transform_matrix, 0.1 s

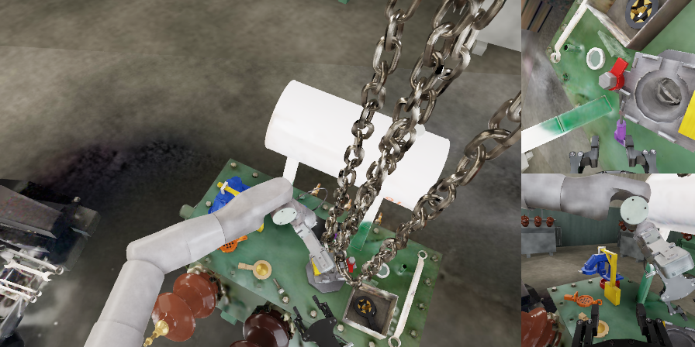R 360 -22 191, 59 80 6, 80 -60 9, 46. L 592 -19 107, 25 -58 -77, -64 50 -58, 33. Camera 149 0 1107, 47 22 -86, 43 -90 0
right matrix: -0.103 0.798 0.593 0.360 0.005 -0.596 0.803 -0.022 0.995 0.086 0.057 0.191; gripper: 0.046
left matrix: -0.728 -0.639 0.249 0.592 -0.639 0.500 -0.584 -0.019 0.249 -0.584 -0.772 0.107; gripper: 0.033

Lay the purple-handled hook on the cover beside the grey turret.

right matrix: -0.102 0.798 0.593 0.359 0.006 -0.596 0.803 -0.022 0.995 0.086 0.056 0.191
left matrix: -0.701 -0.656 0.280 0.595 -0.675 0.482 -0.559 -0.019 0.232 -0.581 -0.781 0.087; gripper: 0.034
